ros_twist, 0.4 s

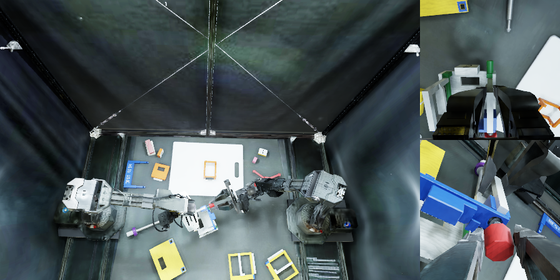R 37 -26 146, -39 91 -15, 72 40 56, 21. L 2 59 131, 3 -7 -100, 92 40 0, 9. Camera -177 10 1254, 42 -2 -91, 2 -100 3

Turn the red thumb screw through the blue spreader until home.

right_twist: {linear: {x: 0.001, y: 0.006, z: -0.005}, angular: {x: -0.65, y: 1.51, z: -0.26}}
right_gripper: {position: 0.017}
left_twist: {linear: {x: 0.000, y: 0.000, z: 0.000}, angular: {x: 0.00, y: 0.00, z: 0.00}}
left_gripper: {position: 0.000}
